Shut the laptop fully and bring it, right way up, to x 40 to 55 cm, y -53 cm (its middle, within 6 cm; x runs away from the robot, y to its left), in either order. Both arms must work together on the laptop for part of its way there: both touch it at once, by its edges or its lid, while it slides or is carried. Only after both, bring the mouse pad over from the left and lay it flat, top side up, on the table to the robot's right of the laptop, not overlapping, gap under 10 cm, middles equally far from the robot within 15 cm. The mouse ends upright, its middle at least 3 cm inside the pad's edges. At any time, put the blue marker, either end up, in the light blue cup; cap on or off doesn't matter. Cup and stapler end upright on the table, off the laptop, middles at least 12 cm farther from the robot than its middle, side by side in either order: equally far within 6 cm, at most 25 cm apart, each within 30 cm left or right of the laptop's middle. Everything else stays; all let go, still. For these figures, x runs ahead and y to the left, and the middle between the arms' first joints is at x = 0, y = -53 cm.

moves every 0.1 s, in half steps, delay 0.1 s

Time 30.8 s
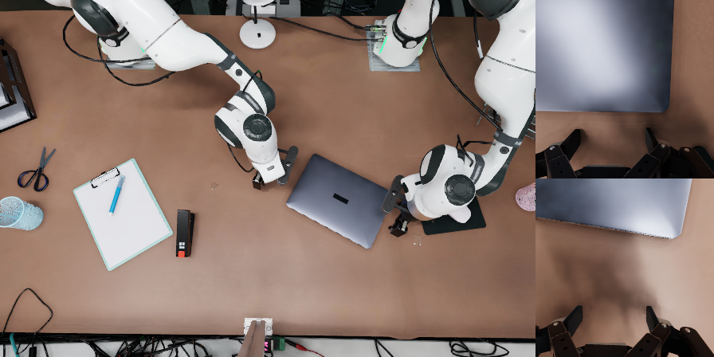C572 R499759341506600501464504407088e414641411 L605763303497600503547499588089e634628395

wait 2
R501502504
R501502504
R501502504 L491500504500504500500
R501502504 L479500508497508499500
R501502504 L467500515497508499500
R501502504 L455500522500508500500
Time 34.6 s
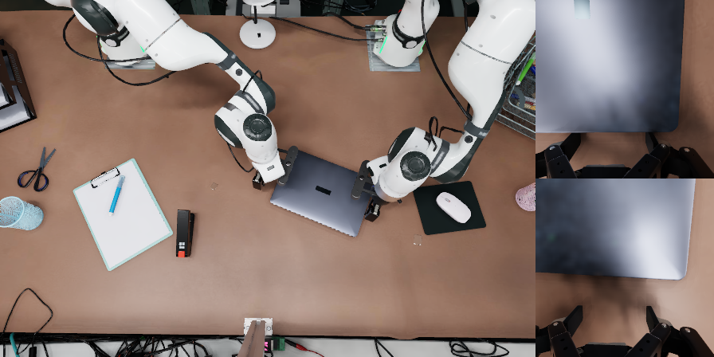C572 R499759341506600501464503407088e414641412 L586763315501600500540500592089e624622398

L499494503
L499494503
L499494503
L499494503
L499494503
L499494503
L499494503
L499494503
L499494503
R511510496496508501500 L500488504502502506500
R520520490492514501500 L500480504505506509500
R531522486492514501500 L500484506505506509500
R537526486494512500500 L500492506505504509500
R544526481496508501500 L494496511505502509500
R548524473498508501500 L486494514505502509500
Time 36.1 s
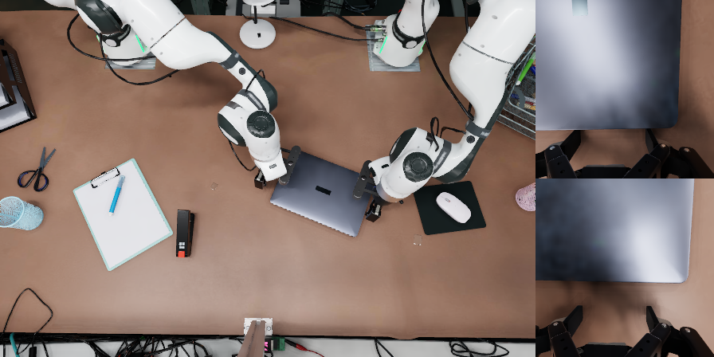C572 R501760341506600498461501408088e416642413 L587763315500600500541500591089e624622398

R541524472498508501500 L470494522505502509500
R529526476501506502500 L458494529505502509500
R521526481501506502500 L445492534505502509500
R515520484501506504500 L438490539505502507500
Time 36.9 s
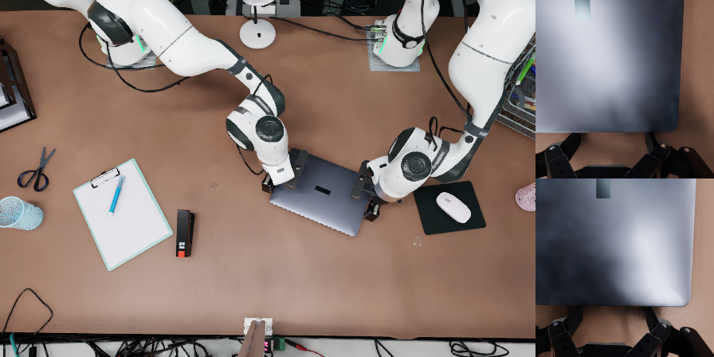C572 R507762338507600498460501408088e419649412 L585763315500600500540500592089e624622398

R469524497501496502500 L391490574503496507500
R459520499501494502500 L381490582504494509500
R452516499500492500500 L375492587504492509500
R463516499 L383496579504494509500
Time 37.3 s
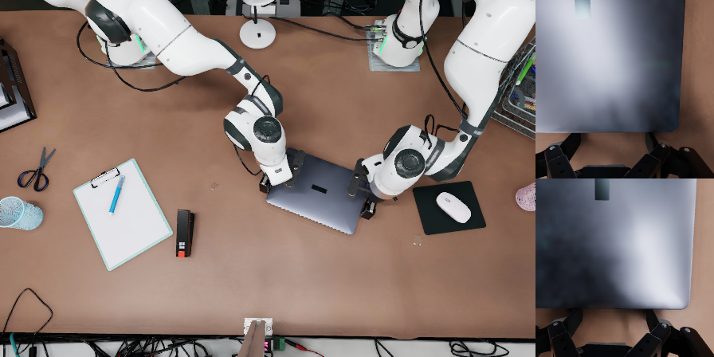C572 R503762338506600498463500407088e418648412 L582763317501600500538500593089e622622399

R462518502500494500500 L376490584504492511500e464478522
R468520506 L380492583504492509500
R460522507501492502500 L373486587504492511500e462476525
R467526508503492501500 L377486586504492511500
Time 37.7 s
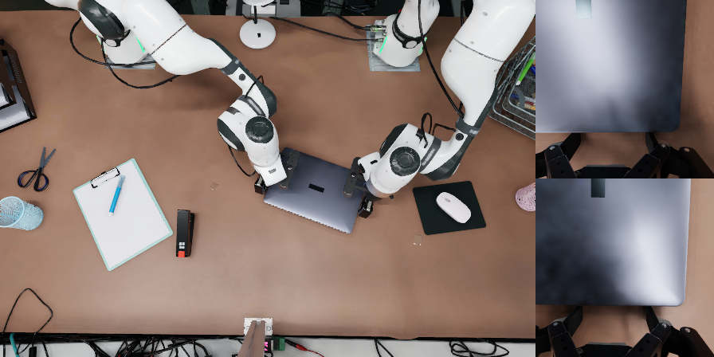C572 R500762337507600497464500407088e416644411 L580763318501600500536500593089e621621399

R500500500500500500500 L500500500500500500500
R500500500500500500500 L500500500
R504500500 L507498495
R504500500 L505498496
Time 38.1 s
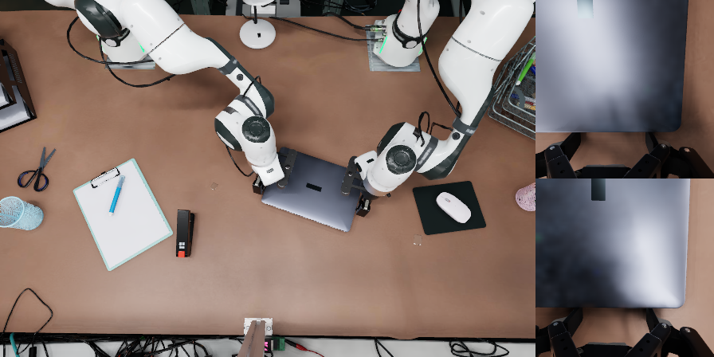C572 R499762337507600497465499406088e415643411 L579763319501600500535500594089e621621399

R503500501501504502500 L504498505502504506500
R501502502503506503500 L503502514504508511500
R502504499501506504500 L490502519504508511500
R504508499501506504500 L476502526504506511500
R503508497 L463500531504504509500
R505508496 L450500538503504507500
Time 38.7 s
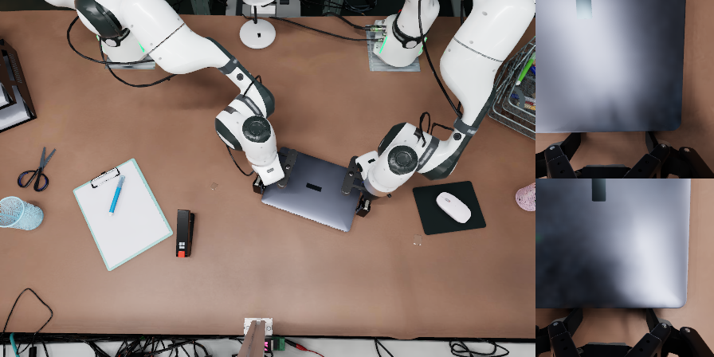C572 R499762338507600497464500407088e415643411 L579763319500600500536500593089e621621399

R507510495 L437498543503504507500
R509510495 L426498548503504507500
R495512493501500504500 L414496556503500507500
R483514494501496502500 L403492565503498507500
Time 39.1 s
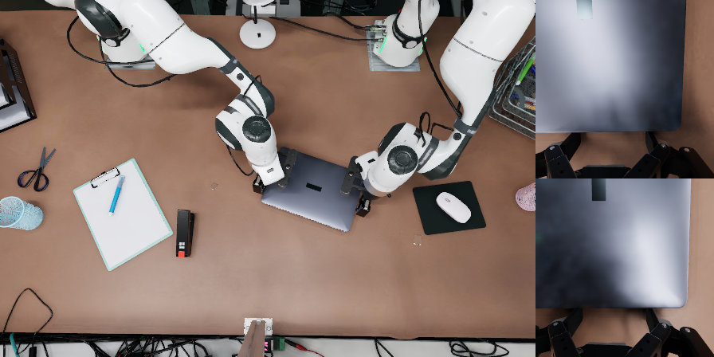C572 R499762338507600497464500407088e415643411 L579763319500600500535500594089e621621399

R470512494501494502500 L393488573503498507500
R457512495501490502500 L381490580504494509500
R451510495501490502500 L374492585504492509500
R460510496501492502500 L379486581504494509500e466480522
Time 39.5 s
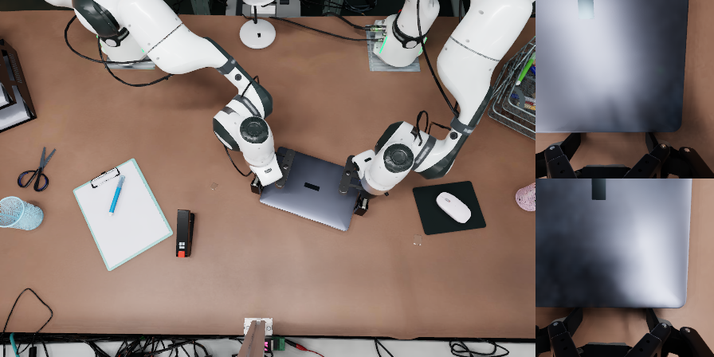C572 R497762337507600498466500406088e415642411 L577763320501600500534500594089e620621399

R468512500501494502500e484488491 L381486580504494509500
R500500500500500500500 L500500500500500500500
L500500500
R504500500
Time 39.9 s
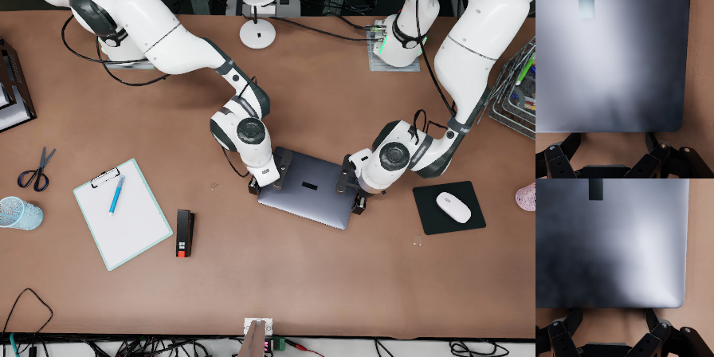C572 R495762337507600498467500406088e414641411 L575763321501600499532500595089e619621399

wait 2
R498500501500504500500 L494500513502506506500
R494502502499508503500 L485500529504510511500
R496502501499508503500 L474500533504510511500
R496502501499508503500 L463498538504510511500
R498502501498506501500 L456498541505508509500
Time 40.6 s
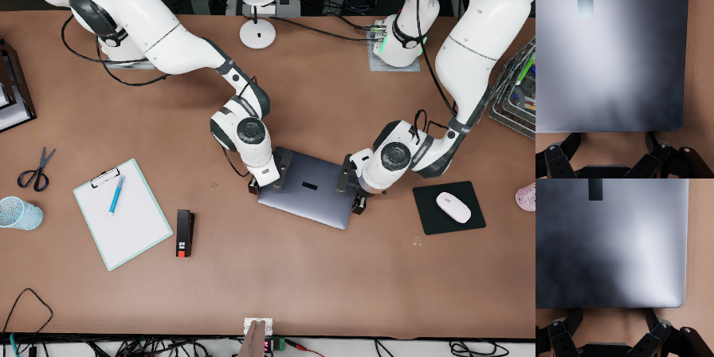C572 R495762337507600498466500406088e414641411 L575763321500600499533501594089e620621399

R500502500 L449498545505508509500
R497500499 L443500547505506509500
R496500500498502501500 L436500552505506509500
R491498499 L429500555505504509500
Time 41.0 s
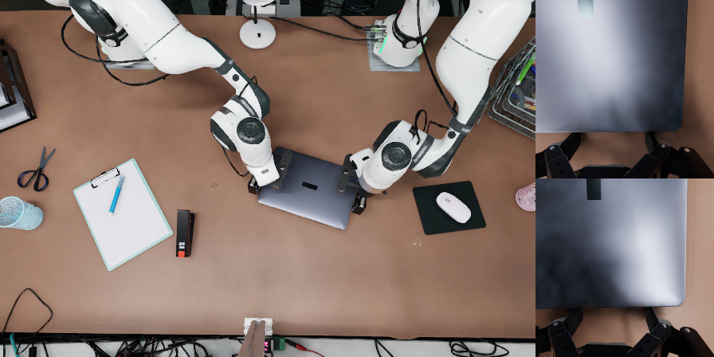C572 R495762337506600498465500406088e414641411 L575763321500600499533501594089e620621399

R489498498498498501500 L422500560505504509500
R482498498 L414500565505502509500
R478498498499496503500 L407504570505502509500
R471498498501494502500 L400502575505502509500
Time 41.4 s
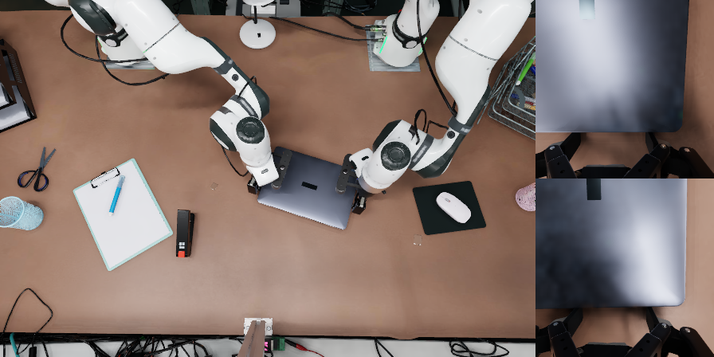C572 R494762338506600498465500406088e413640411 L575763321500600499532501595089e620621399

R469498497500492500500 L394500577505500509500
R466498496500490500500 L388496582505498509500e468486517
R464498496498488501500 L379494587505496509500
R461502498498486501500 L380498589504494509500e462486519
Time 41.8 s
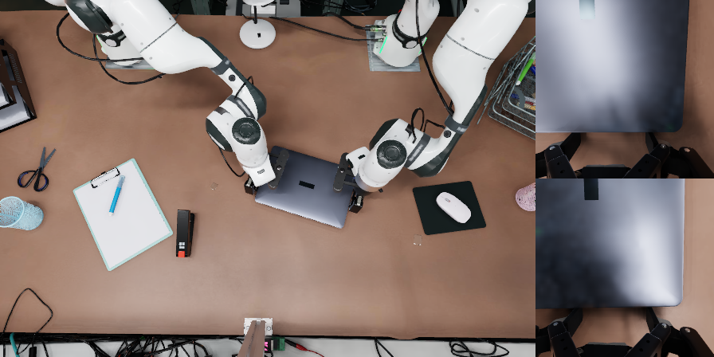C572 R492762337507600498466500406088e412639411 L573763322500600499532501595089e619621400

R470502499498488501500 L381498586504494509500
R468502500500488500500 L385492585504494509500
R477504500500492500500 L387490584504494509500e467482521
R470504499501490502500 L382490588504492509500
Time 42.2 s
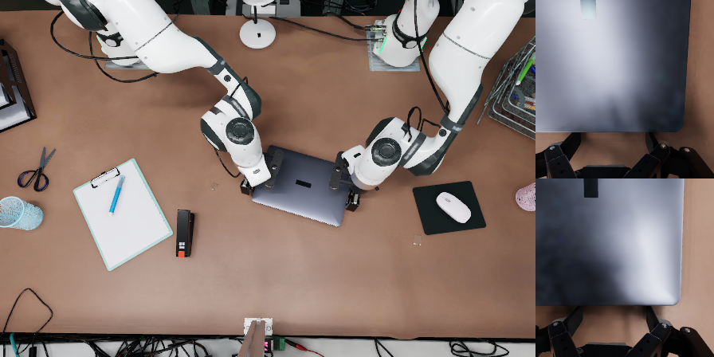C572 R488762337507600498469500405088e410637410 L571763323501600499530501595089e617620400

R472502500501492502500 L376494595506494510500e463482521
R477502500499492503500 L376492597506496510500
R476504499500492500500e485490495 L392496586506496510500e467484519
R469506497500490500500 L385496591506492510500
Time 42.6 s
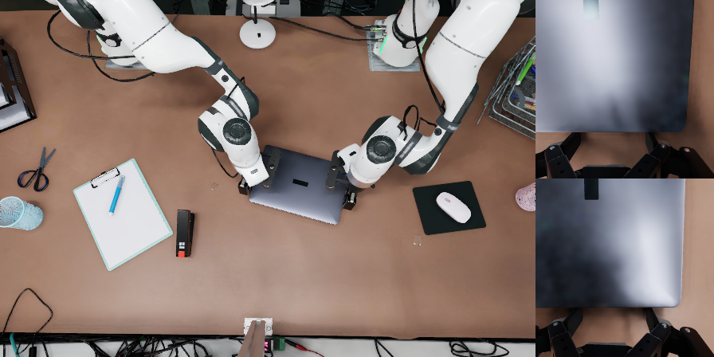C572 R486762337506600498471500404088e409636410 L567763325501600499528501596089e616620400

R464506495500488500500 L381498591506492510500
R466502494499490498500 L382498588506492510500
R467504491499486498500e477488490 L379500587504492511500e461492517
R467508491499488498500 L381500586504492511500
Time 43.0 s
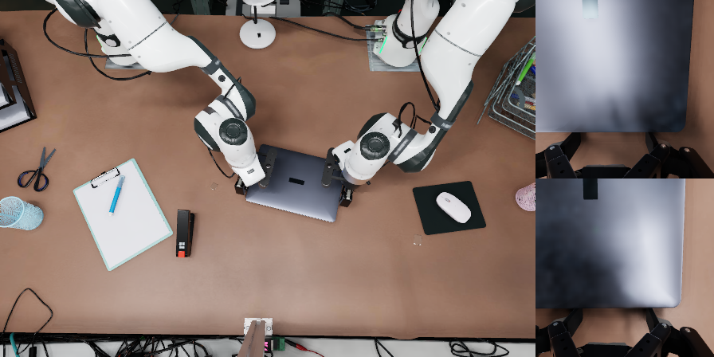C572 R483762337505600499474500403088e408634410 L564763327501600499525501597089e614620401

R465510492499490498500 L380502584504492511500
R467508493499488498500 L375500587505490513500e459492516
R471512498500488500500 L378500585505490513500
R470508499500490500500 L381502580505492513500
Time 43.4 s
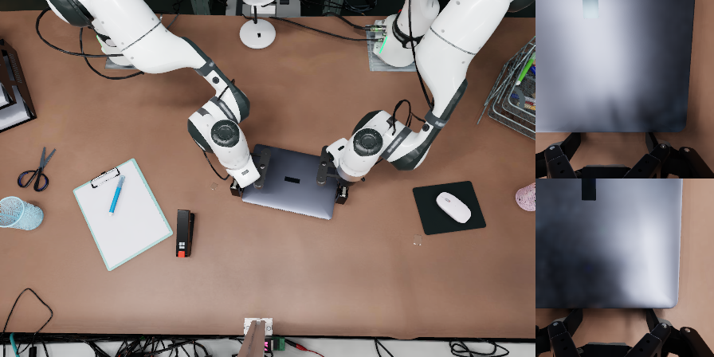C572 R478762336506600499478500402088e405633409 L560763330502600499522501598089e613620402

R475510497499490498500 L384506577505492513500
R475506497499490498500 L383508575505492513500e461502511
R466506496500488500500 L374508580505490513500
R471506496500488500500 L374502578505490513500e460498513
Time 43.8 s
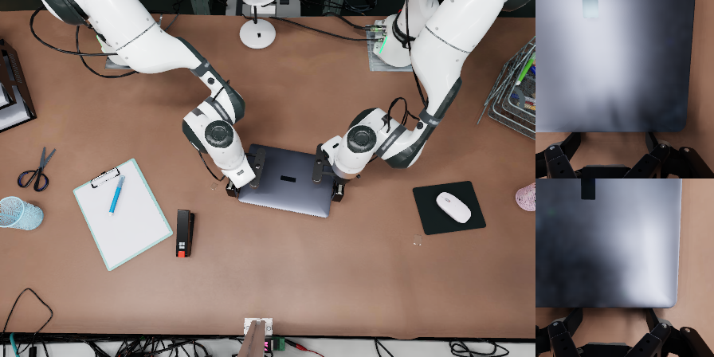C572 R475762336507600499481500402088e404631409 L558763331502600499520501598089e611619402

R475506497501490502500 L378500579505490513500
R480506499501492502500 L378498579506492515500e463496514
R473508497501492502500 L375502582505490513500
R471504498500490500500 L377496575505492513500e459498516
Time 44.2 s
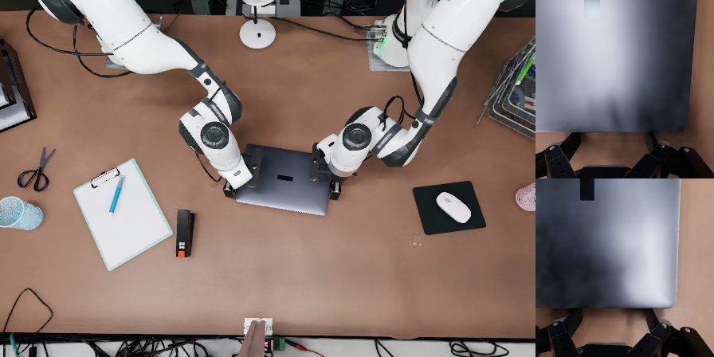C572 R473762335507600499482500402088e402630409 L555763333502600499517501599089e610619402

R476504499500490500500 L379496574506492515500e461496515
R471502496500490500500 L374496574504490516500e459498516
R476502499500490500500 L376496573504492516500
R473500497500490500500 L378498568503492514500e460502513
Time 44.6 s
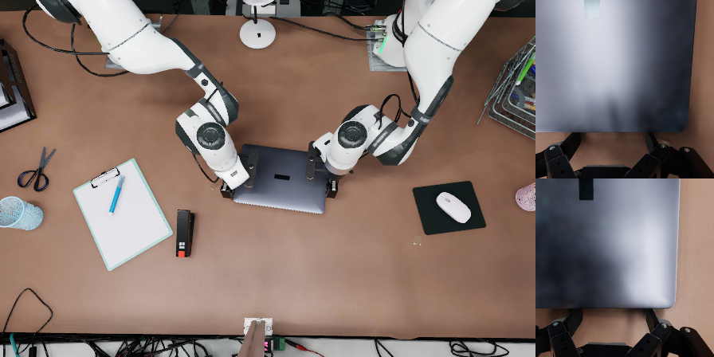C572 R470762335506600499485500401088e401630408 L553763334503600499515501599089e608619403

R482504498500492500500 L375502571504492516500e461502511
R475504497500490500500 L370506575505490513500
R478508498500490500500 L377506571504492516500e460506509
R470506494500490500500 L372508573506490515500
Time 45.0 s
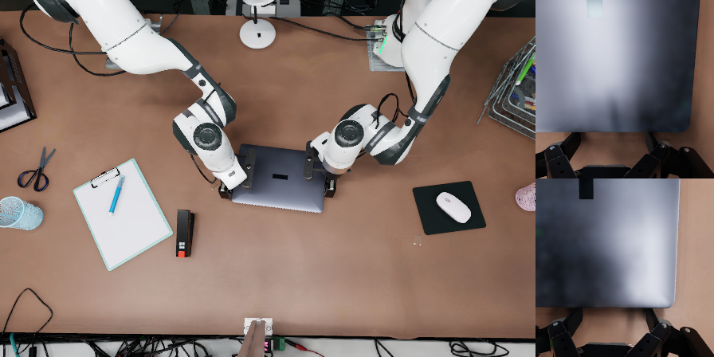C572 R468762334506600499487500401088e400629408 L551763335503600499513501599089e607619403

R477510496500490500500 L376512569504492516500e460510507
R471508496500490500500 L369516572504490516500e453514505
R500500500500500500500 L500500500500500500500
R500500500 L500500500
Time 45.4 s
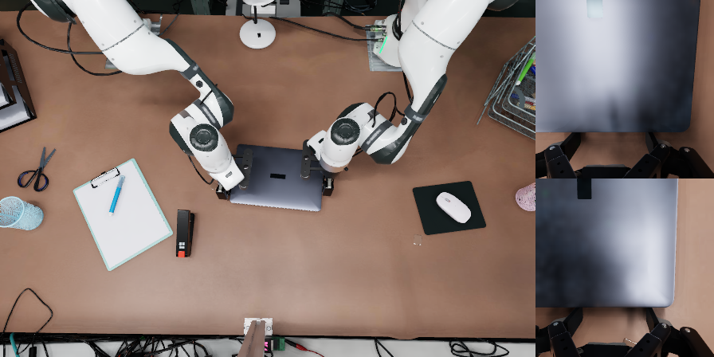C572 R467762334507600499488500401088e399629408 L549763336503600499511501599089e606619403

L504498499
hold
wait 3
R498494501 L502494510504502509500
R496488501501504502500 L501486519507504519500
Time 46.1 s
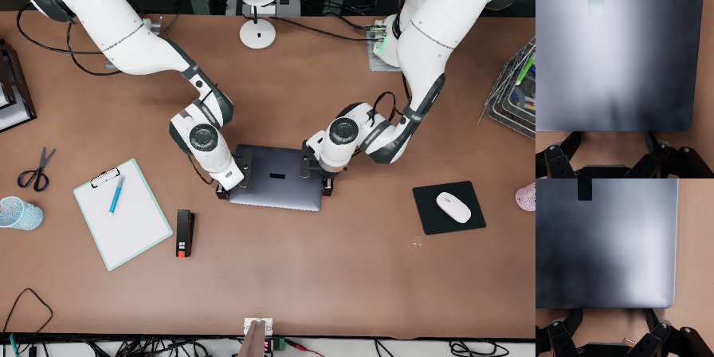C572 R467762334507600499489500401088e399629408 L549763336504600498511502599089e606619404

R494496500 L500496528507504519500
R492502501 L504502537506504515500
R492504501 L492500546505502509500
R490502502 L481498557504502505500
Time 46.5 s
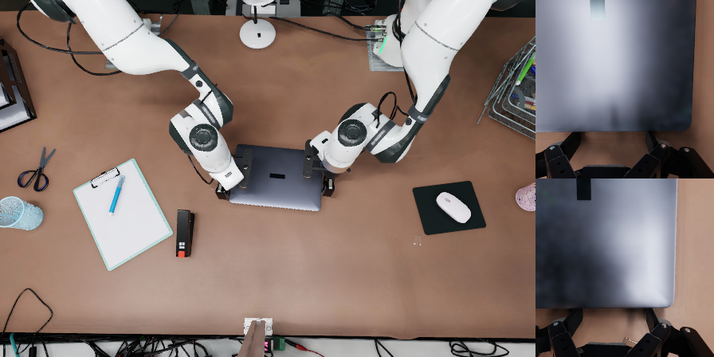C572 R467762334507600499488500401088e399628408 L549763336497600499512501599089e608619403

R492502501 L469496559505502502500
R494502500 L457496561505502502500
R494502500 L449494562505502502500
R496502500 L441494563505502502500
R494502500 L434494564505504502500
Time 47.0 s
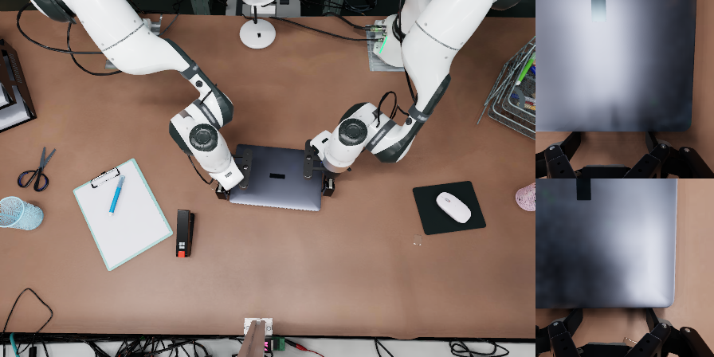C572 R467762334507600499488500401088e399628408 L548763336497600499511502599089e608619403

R491502499500500500500 L429492566506504504500
R489502498 L421492567506502504500
R484500498500498500500 L413492570506502504500
R481504496500496500500 L405496571506500504500
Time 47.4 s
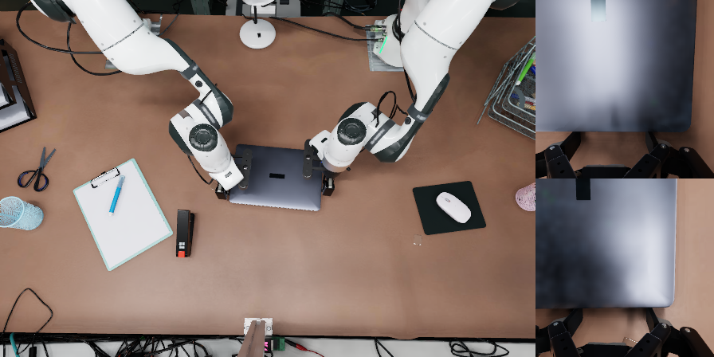C572 R466762334507600499488500401088e399628408 L548763336498600499510502599089e607619404

R476504494 L396492574506498504500e465498515
R472504494500492500500 L387490575506496504500
R469500492500490500500 L377484577505496507500e460498518
R472500494500490500500 L377482577505496507500e460496519
